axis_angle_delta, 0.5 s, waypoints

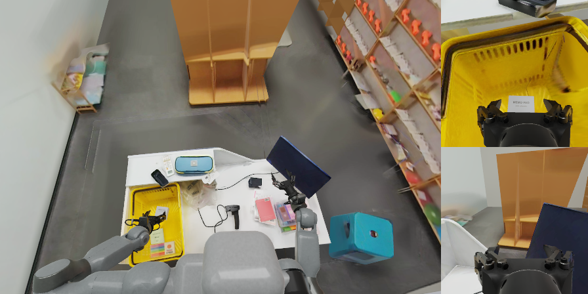R 528 -336 282, 92 25 -29, 26 -97 -2, 89. L 347 384 147, 61 -3 -79, -8 -100 -3, 88. Camera 50 -5 1488, 47 0 -88, -2 -100 -2

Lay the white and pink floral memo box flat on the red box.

left position: -2.9 0.8 -3.6; rotation: -0.48 -0.49 -0.73 3.7; gripper: 8.9
